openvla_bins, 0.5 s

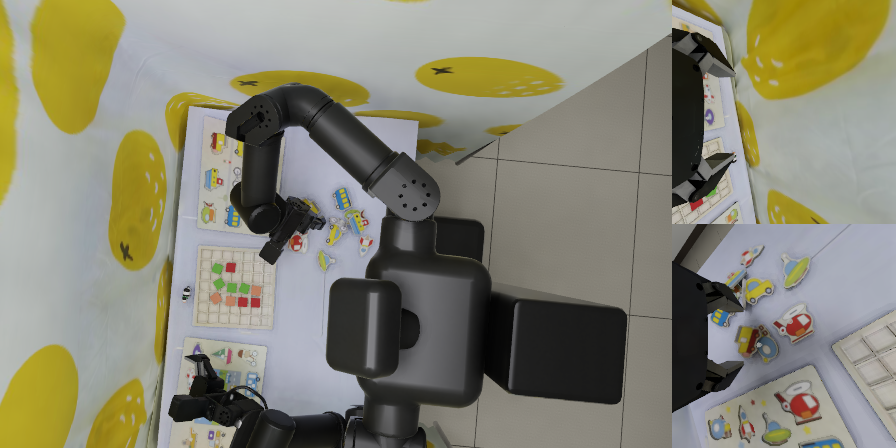R -75 -34 1428, 20 -15 97, -81 -58 8, 77. L -369 362 1234, -79 -19 57, 26 -96 4, 107. Camera 1473, 0 -5 -100

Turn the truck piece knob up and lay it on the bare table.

130 118 129 143 139 159 185 128 128 128 128 128 128 255
